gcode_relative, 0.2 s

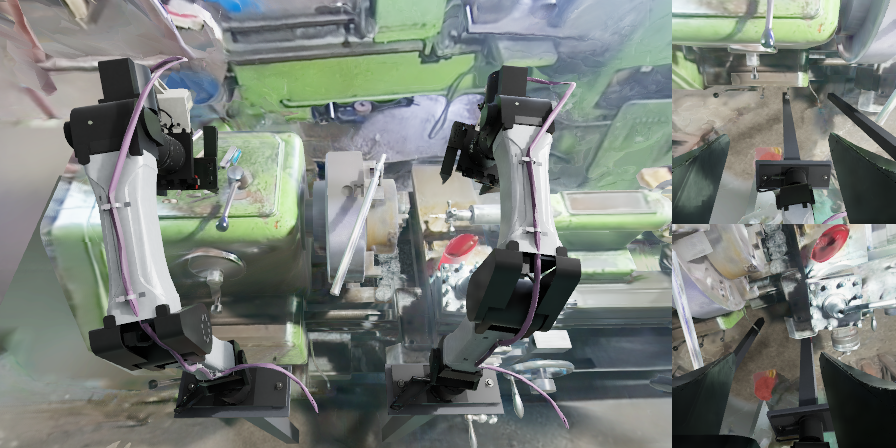R 337 -253 454, 42 -2 -91, -28 -95 -11, 73. L 272 255 538, 51 0 -86, 2 -100 1, 87. Camera -154 -3 1089, 53 1 -85, -1 -100 -2

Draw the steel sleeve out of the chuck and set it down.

T1 G91 G1 X16.9 Y-0.6 Z-19.8 A1.8 B0.9 C-5.2 S68.7
